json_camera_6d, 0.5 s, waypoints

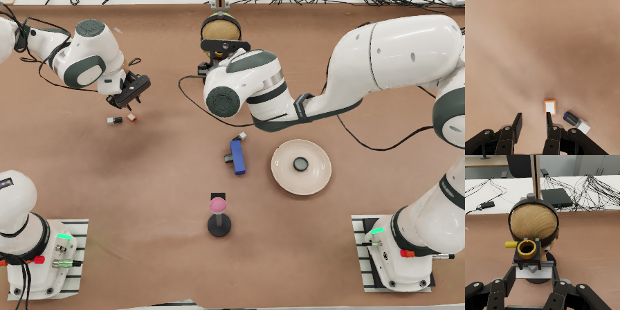R -26 -267 1007, -1 -47 88, 100 3 3, 56. L -343 -177 1180, 5 42 90, -70 66 -27, 39. Camera 1072, 1 -42 -91
{"right": {"position": [-0.026, -0.267, 1.007], "rotation": [0.045, -0.884, -0.465, 0.999, 0.035, 0.031], "gripper": 0.056}, "left": {"position": [-0.343, -0.177, 1.180], "rotation": [0.708, 0.623, -0.333, -0.704, 0.657, -0.269], "gripper": 0.039}}

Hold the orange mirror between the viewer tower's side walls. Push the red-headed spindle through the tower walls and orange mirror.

{"right": {"position": [0.091, -0.179, 1.068], "rotation": [0.540, -0.802, -0.255, 0.798, 0.584, -0.147], "gripper": 0.036}, "left": {"position": [-0.370, -0.174, 1.178], "rotation": [0.693, 0.662, -0.286, -0.720, 0.626, -0.298], "gripper": 0.038}}
